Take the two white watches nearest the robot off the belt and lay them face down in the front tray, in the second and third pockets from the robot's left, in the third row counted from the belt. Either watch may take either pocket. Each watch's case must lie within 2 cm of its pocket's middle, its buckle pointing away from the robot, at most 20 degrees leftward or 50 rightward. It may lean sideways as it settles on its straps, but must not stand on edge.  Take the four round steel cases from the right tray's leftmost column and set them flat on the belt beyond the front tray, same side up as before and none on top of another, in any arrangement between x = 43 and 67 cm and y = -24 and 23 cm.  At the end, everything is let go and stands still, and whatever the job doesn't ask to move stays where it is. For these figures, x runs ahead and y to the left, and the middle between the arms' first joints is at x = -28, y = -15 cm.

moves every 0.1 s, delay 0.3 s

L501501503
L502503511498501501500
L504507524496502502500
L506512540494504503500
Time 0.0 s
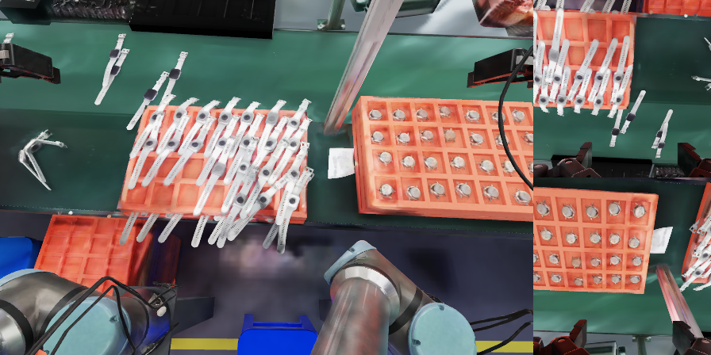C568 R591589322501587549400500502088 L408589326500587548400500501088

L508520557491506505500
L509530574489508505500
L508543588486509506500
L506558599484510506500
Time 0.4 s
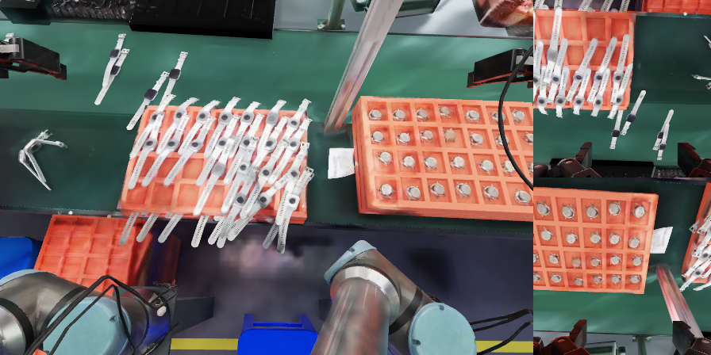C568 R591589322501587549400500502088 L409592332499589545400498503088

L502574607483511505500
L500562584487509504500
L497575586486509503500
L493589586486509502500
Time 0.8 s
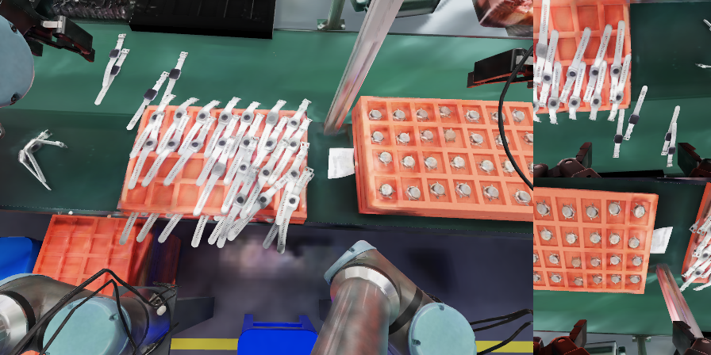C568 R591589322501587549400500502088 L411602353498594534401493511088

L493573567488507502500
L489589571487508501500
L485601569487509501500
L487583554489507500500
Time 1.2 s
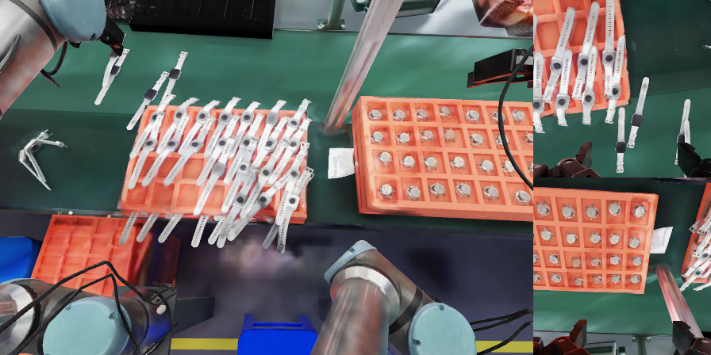C568 R591589322501587549400500502088 L410621374497597523402493519088

L484595554489508500500
L482601550489508499500
L481608547488508499500
L480607541489507498500
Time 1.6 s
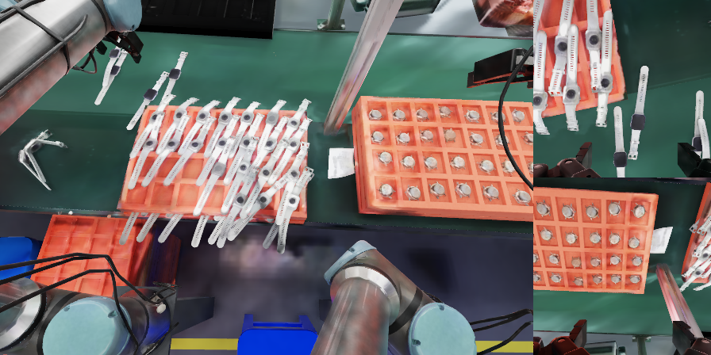C568 R591589322501587549400500502088 L407642388498599513404494526088

L482595532490506498500
L486573522493504499500
L490548514495503499500
L494528508498502499500
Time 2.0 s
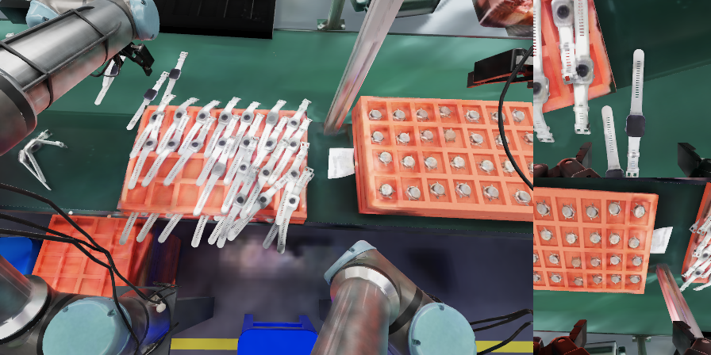C568 R591589322501587549400500502088 L403667399499600504406498533088

L497514505
L498507503
L499503502
hold
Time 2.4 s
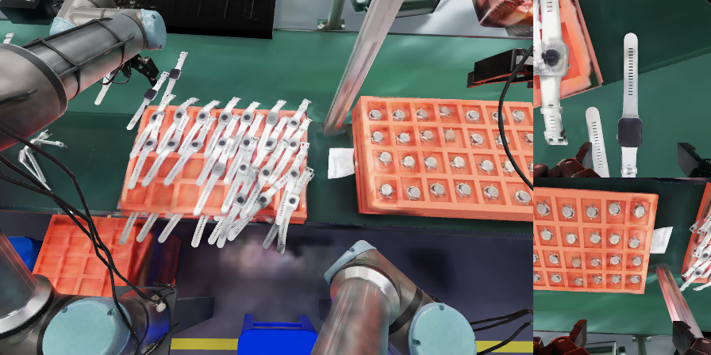C568 R591589322501587549400500502088 L401678402500600500406500535088

hold
hold
hold
hold
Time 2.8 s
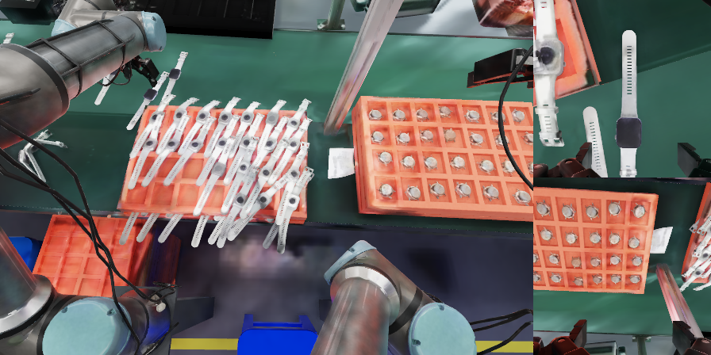C568 R591589322501587549400500502088 L400679403500600500406500535088

hold
L501505499500500501460
L501511498500500501460
L501517497500500501460
L502523496
L502525496499500500473
L501526496499500500488
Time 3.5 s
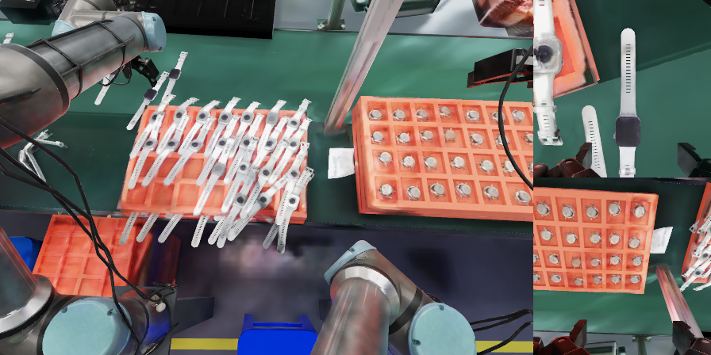C568 R591589322501587549400500502088 L400680403500600500406500535073

L501526496
L501522496
L501520496
L501518497
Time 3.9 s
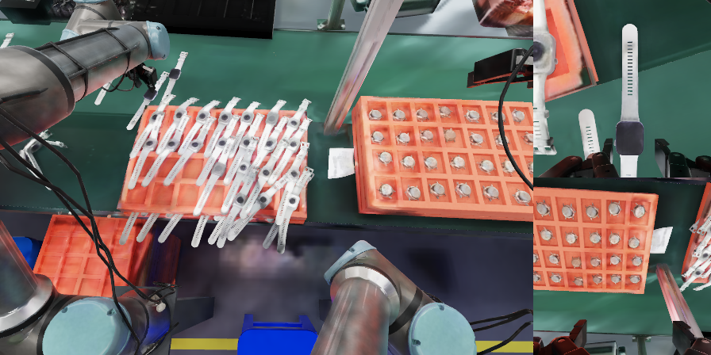C568 R591589322501587549400500502088 L401685402500600500406500535046

L501515498
L501513498
L501510498
L501508498
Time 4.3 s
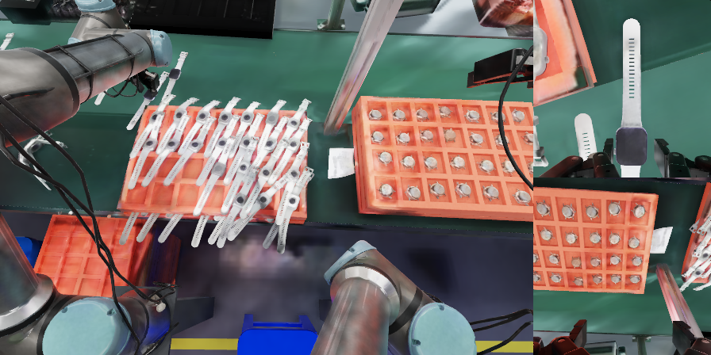C568 R591589322501587549400500502088 L401690402500600500406500535046

L501506498500501500460
L501504499500501500460
L501503499500501500460
L501502499
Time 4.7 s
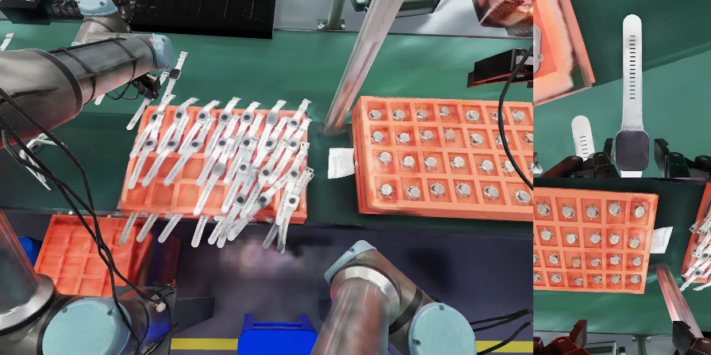C568 R591589322501587549400500502088 L401692402500600500406500535046

L501502498499500500466
L501502498499500500466
L501502498499500500466
L501502498
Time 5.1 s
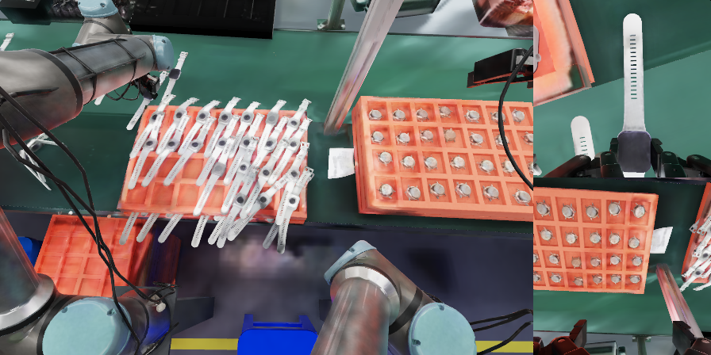C568 R591589322501587549400500502087 L401692402500600500407500536035

L501496498
L501490498
L501484499
L501478499
L501478501
L501477501
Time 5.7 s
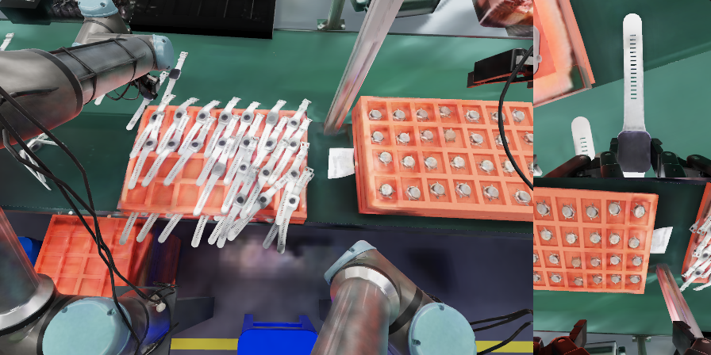C568 R591589322501587549400500502087 L401692401500600499407500536035

L501476501
L501475501
L501473501
L501476501
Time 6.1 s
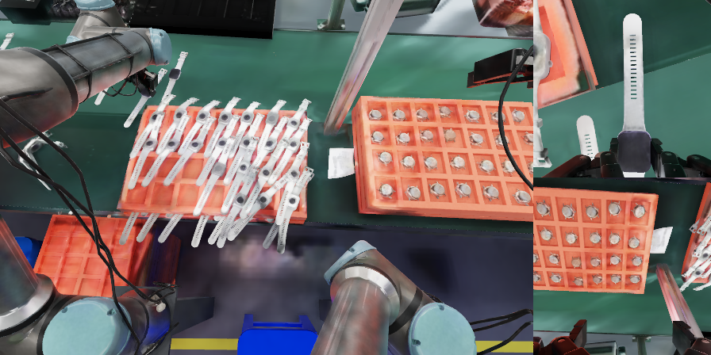C568 R591589322501587549400500502087 L401687401500600499407500536035

L501482501
L501488500
L501492500
L501495500
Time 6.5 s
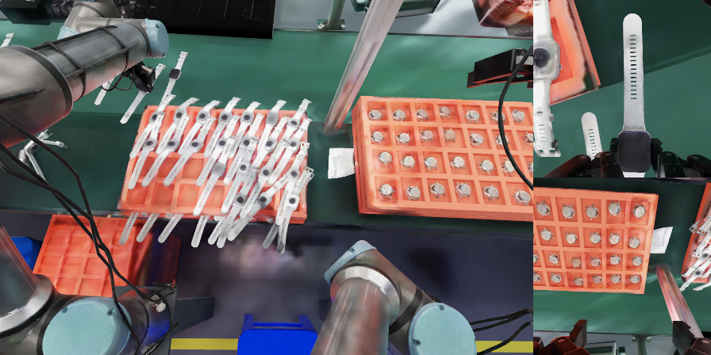C568 R591589322501587549400500502087 L401682401500600499407500536035

L501496501
L501497501
L501497501
L501498501
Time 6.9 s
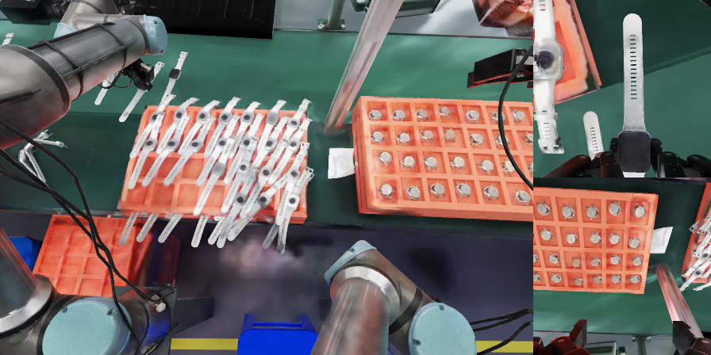C568 R591589322501587549400500502087 L401680401500600499407500536035

hold
hold
hold
hold
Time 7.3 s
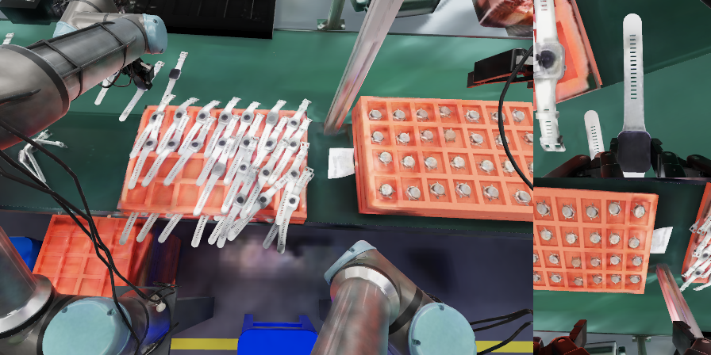C568 R591589322501587549400500502087 L401680401500600499407500536035

hold
R499500501
R496502505499500502500
R491504512499501504500
R484507520498501506500
R475510529497502508500
R465514536496503510500
R454519544494503512500
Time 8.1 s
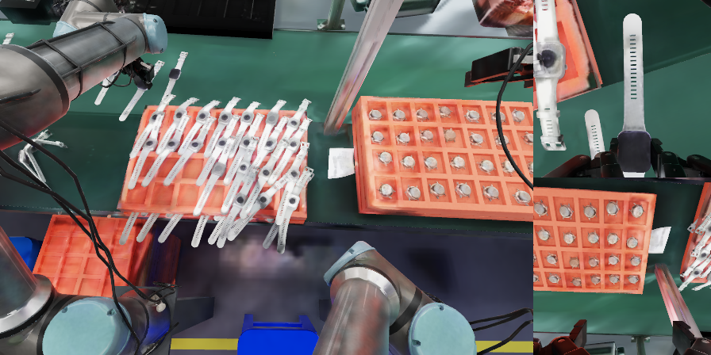C568 R589590324499587549400498502087 L401680402500600499407500536035

R442524549493504513500
R429529553491504514500
R416535554489505514500
R401541554488505514500
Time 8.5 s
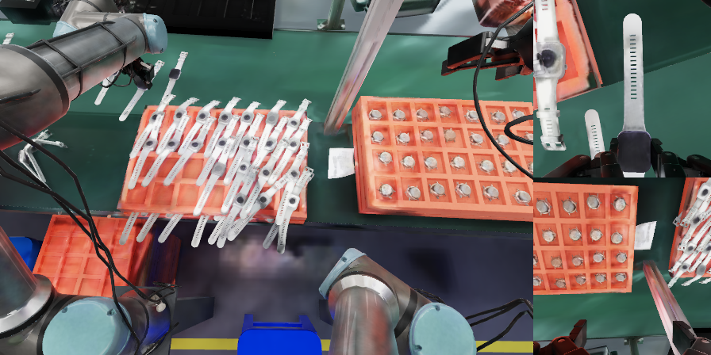C568 R580594333492589546401489504087 L401679402500600499407500536035

R387547550487506513500
R409538536489505510500
R400543530489505509500
R390548523488505508500
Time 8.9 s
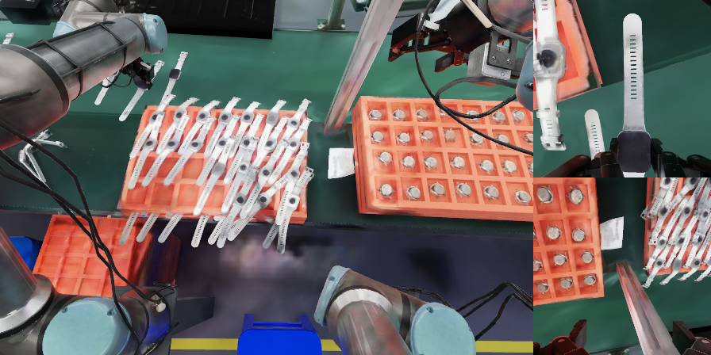C568 R560602346483591538403478510087 L401680402500600499407500536035

R373555517487506507500
R397545511489505505500
R388550503489505504500
R382554493489505504500
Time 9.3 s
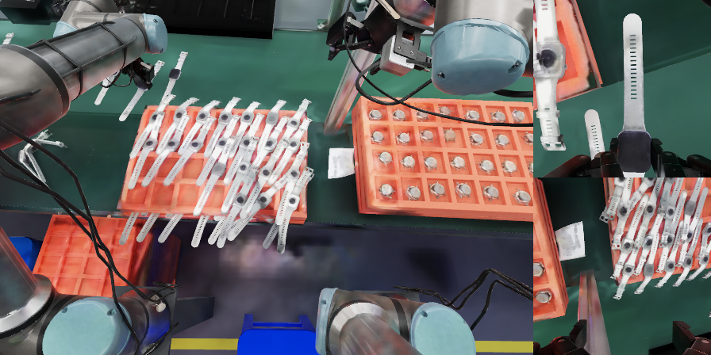C568 R535613353477593530405472516087 L401680402500600499407500536035

R406543492491504503500
R397548484490505502500
R394551475490505501500
R388556467490505501500
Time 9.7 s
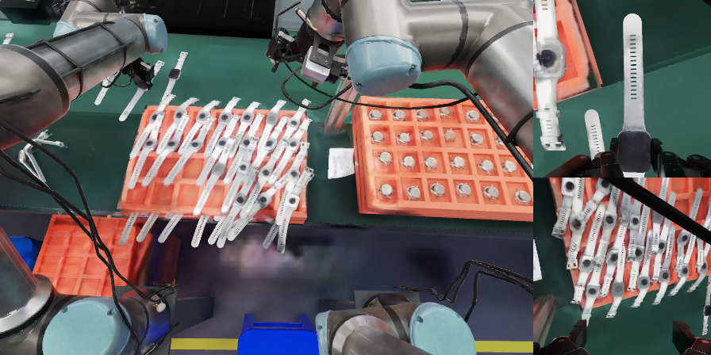C568 R508625354475594522407470523087 L401680402500600499407500536035

R412545472492504500500
R415545467493504500500
R422542465494504499500
R427540464494503499500
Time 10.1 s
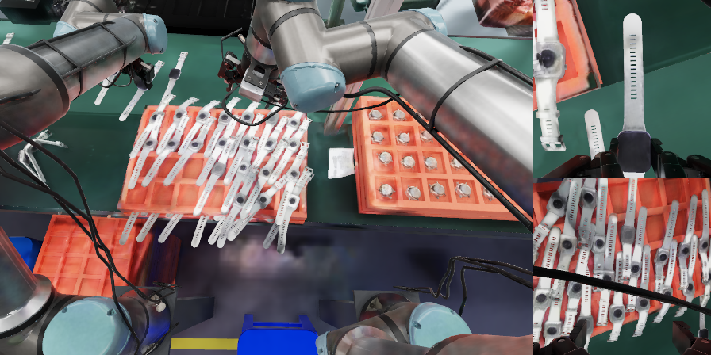C568 R483637348475596515409471529087 L401680402500600499407500536035

R436536466495503499500
R452528473496502499500
R468518482
R482511489
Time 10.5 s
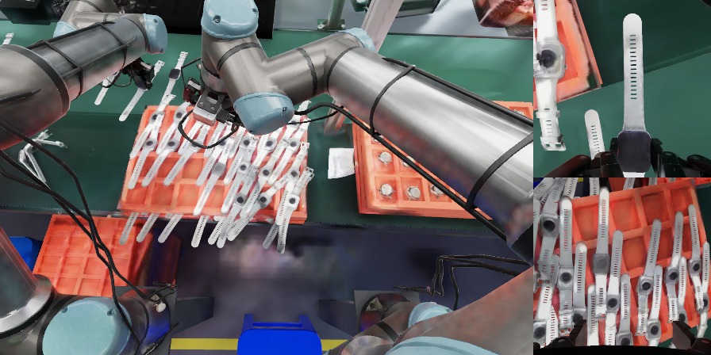C568 R465647340476596511409473533087 L401680402500600499407500536035

R490505495
R495502498
R498501500
hold
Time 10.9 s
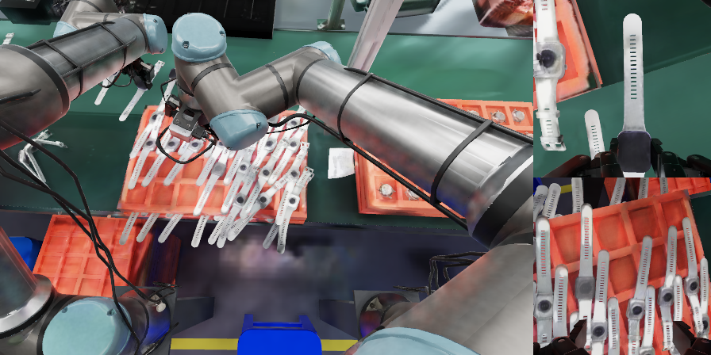C568 R458651336476597509410475535087 L401680402500600499407500536035

hold
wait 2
R497498503502501504462 L500494498499500496490
R494496506503501507462 L501488496497500491490
R491495508504501510462 L502482495495501487490
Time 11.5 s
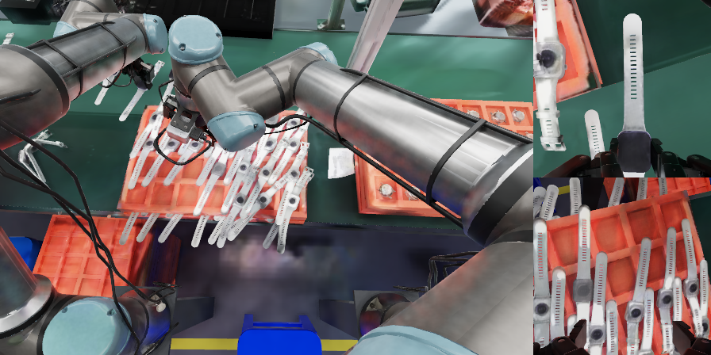C568 R457651336476597509410475535087 L401680401500600499407500536035

R492494508504501510490 L502481496496501487490
R491493509505501511474 L504481494495501486490
R490493509505501512488 L505482491495501485490
R489493510505501512500 L506482488494501484490
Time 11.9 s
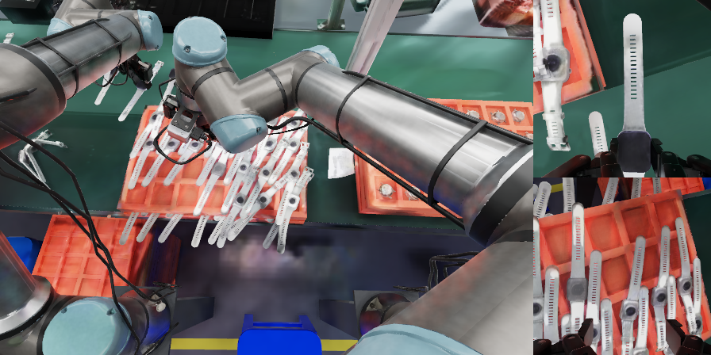C568 R455651337471595512412469535062 L401677400507600496407508536035

R491493509505500511500 L505484489495501486490
R490493509505500511500 L505484488495501485490
R490493509505501512500 L506483487494501485490
R489492510505501513500 L506482486494501484490
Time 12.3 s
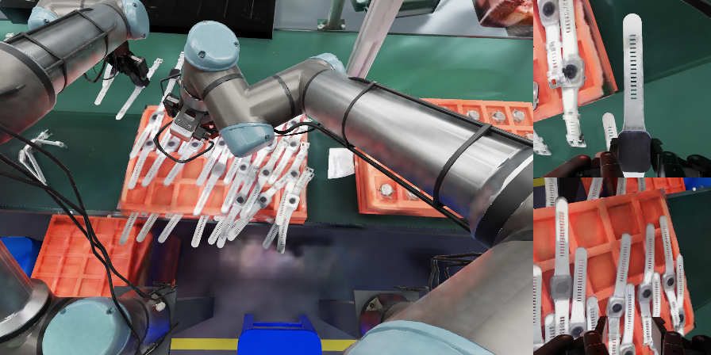C568 R453649340462591516415459534050 L403673398519598492409521536035

R491493509505501511500 L505485488494500486490
R491494509505501511500 L506484488494500485490
R490494509505501511500 L506484487494500485490
R489494510505501512500 L506482486494501483490
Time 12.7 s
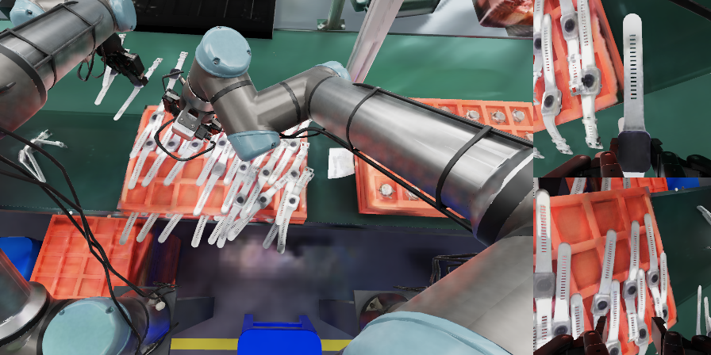C568 R450647342453586520420449532050 L404669394531594487413534536035

R491495509504501511500 L505485488495501486490
R490494509504500511500 L505484488494501485490
R490494510505500512500 L506483487494501485490
R489494510505500512500 L506482486493501484490
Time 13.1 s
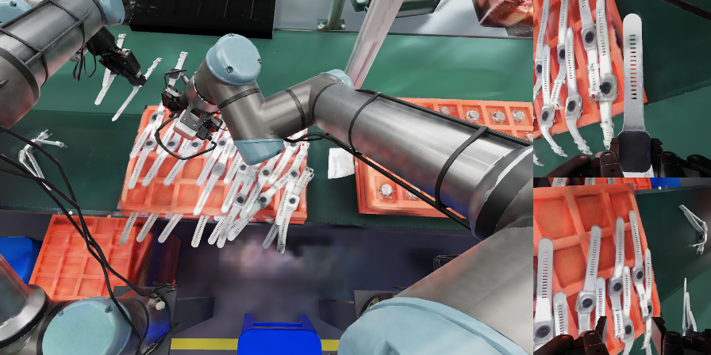C568 R448646345446581524425441530050 L405666391543589482418546534035

R491495509505501511500 L505484488494501486490
R491494509505501511500 L505484488494501485490
R491494509505501512500 L505483487494501485490
R490493510505501512500 L506482486494500484490
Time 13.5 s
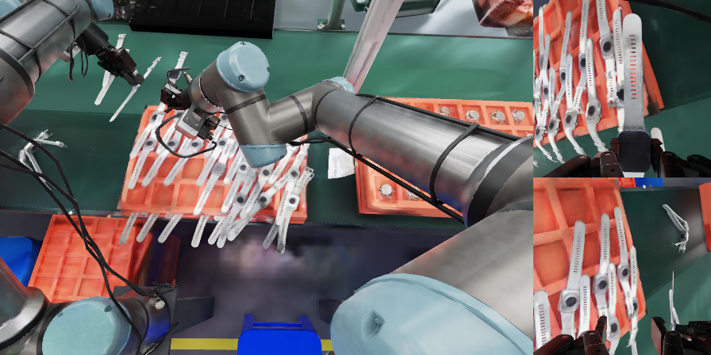C568 R445644347438574527431433528050 L407662388553582477425558532035

R491495509504501511500 L505484488495500486490
R490494509504501511500 L505484488494500485490
R490494509504501512500 L505483488494501485490
R489494510505501512500 L506482487493501484490
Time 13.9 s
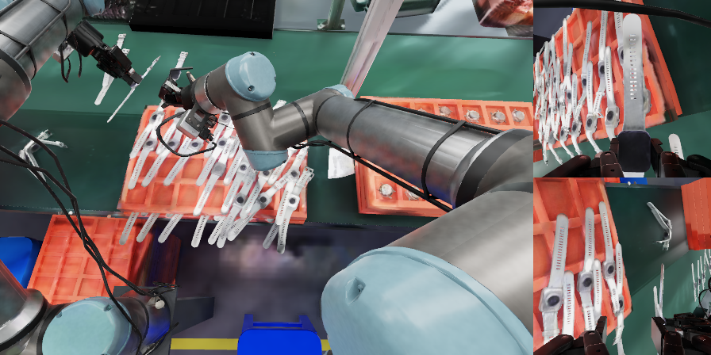C568 R443642350432566531439425525050 L408658384562573472433568529035

R491495509504500511500 L505484488494501486490
R491494509505500511500 L505484488494501485490
R491494509505500512500 L505483487494500485490
R490493510505501512500 L505482486493500484490
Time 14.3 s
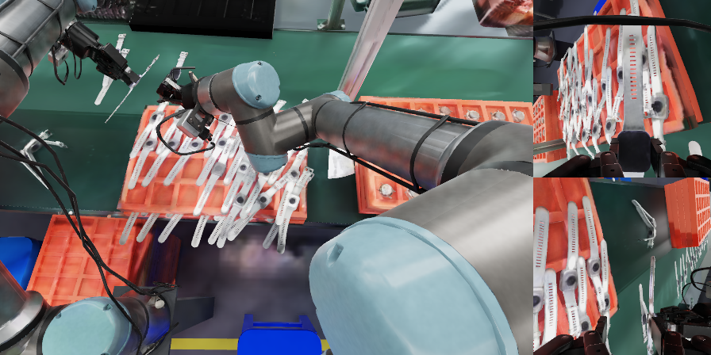C568 R440641352426558534446419523050 L409654381571563468442578525035

R491495509504501511500 L505484488494500486490
R491494509505501511500 L505484488494501486490
R490493510505501512500 L505483487494501485490
R490492511505501512500 L505482486493501484490
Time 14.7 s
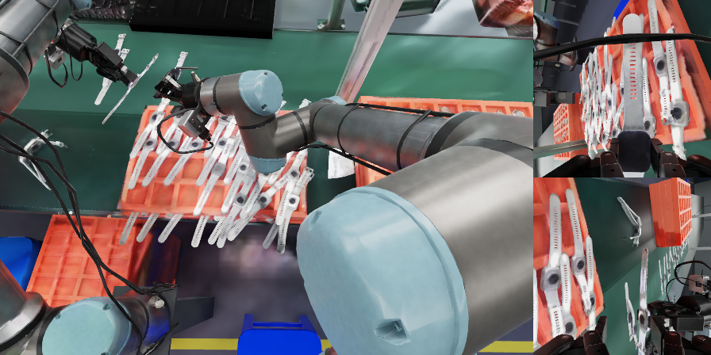C568 R438639354421550536454413520050 L410650378578552464452585521035

R491493509505501511500 L504484488494501486490
R491493509505500511500 L505484488494500485490
R491493509505500511500 L505484488494500486490
R490493510505500511500 L505484488493500485490
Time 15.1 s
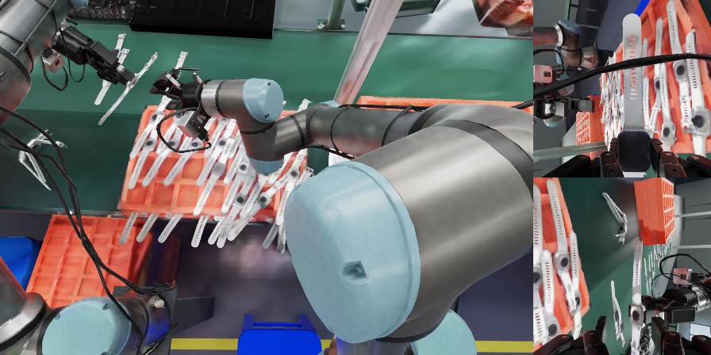C568 R435638357417540539463408516050 L412646374583540461463592516035

R491494509505501511500 L504484489494501486490
R491494509504501510500 L504485489494501487490
R492495508504501510500 L503486490495501488490
R492495507504500509500 L503487491495500489490
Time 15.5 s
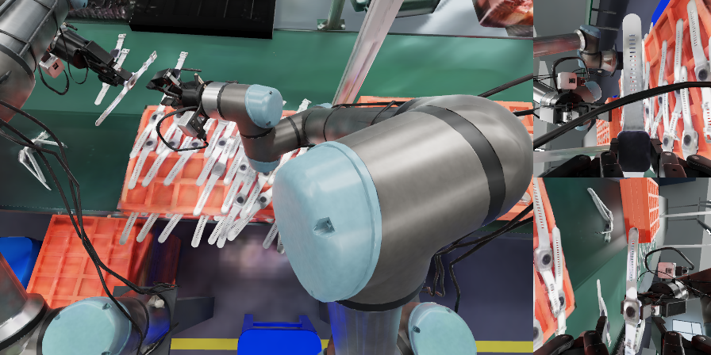C568 R433636359414531541472405512050 L413642371587528459475596511035

R493495506503500508500 L503488492495500490490
R493496506503500507500 L503489492496500491490
R494496505503500507500 L503491493496500491490
R495497504502500506500 L502492494497500493490
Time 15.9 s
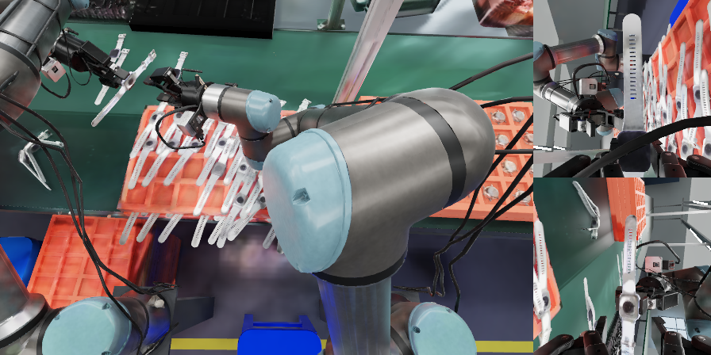C568 R431635361412523542479403509050 L414639369589517457484599507035

R496497503502500505500 L502493495497500493490
R496498503502500505500 L501494496497500494490
R496498503502500504500 L501494496498500495490
R496498503502500504500 L501495496498500495490
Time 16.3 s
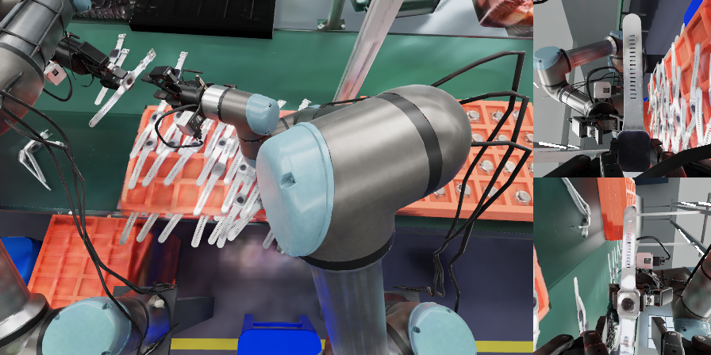C568 R430634363411517543485401507050 L414637367590510457491600504035

R497498503501500504500 L501495497498500495490
R497498502501500503500 L501495497498500496490
R497498502501500503500 L501496497498500496490
R497498501 L501496498498500497490
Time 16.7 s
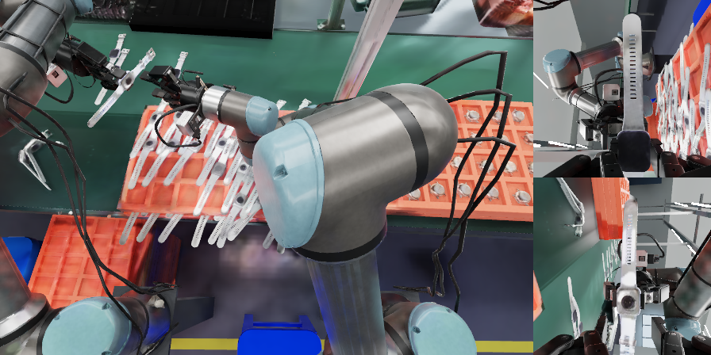C568 R429633363411513543488401505050 L415635366590505457496600502035

R497499501501500502500 L501496498499500497490
R498499502501500502500 L501497498499501497490
R498499502501500503500 L501497498499501497490
R498499502 L501497498499501497490
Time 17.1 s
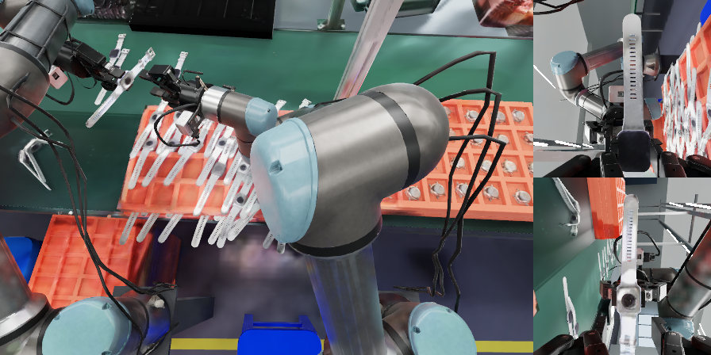C568 R428633364411511543490401504050 L415634365590501456499600500035

R498499502 L501497498499501497490
R498499501501500502500 L502497498499500497490
R498499501501500502500 L502497498499500497490
R498498501501500503500 L502497497499500497490
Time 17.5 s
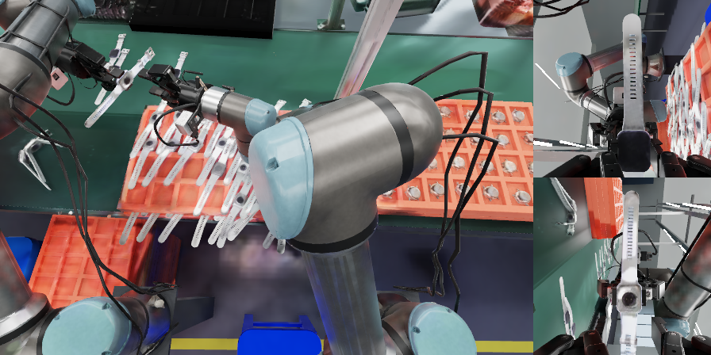C568 R428632364410508544492400504050 L415634364590499456501600499035

R498499501 L501497498499500497490
R498499501 L501498498
hold
hold
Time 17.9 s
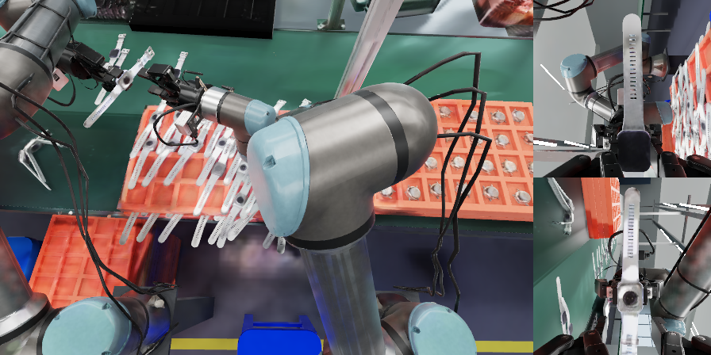C568 R427632365410506544494400503050 L415633364590496456504600498035

hold
hold
hold
hold
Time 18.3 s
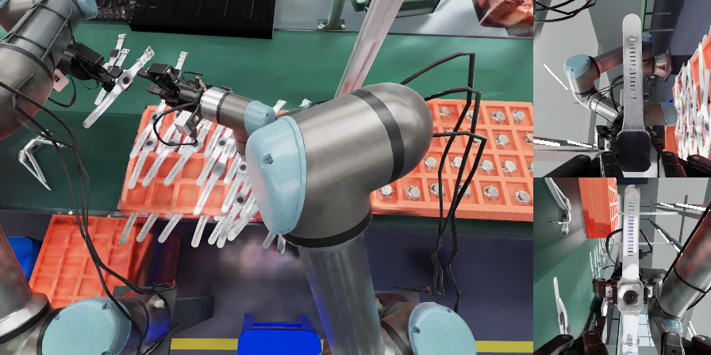C568 R427632365410505544495400503050 L415632363590495456505600498035

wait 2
R498500504
R496499508
R495499512
R494499513
R494499513
R493500512
R493500511
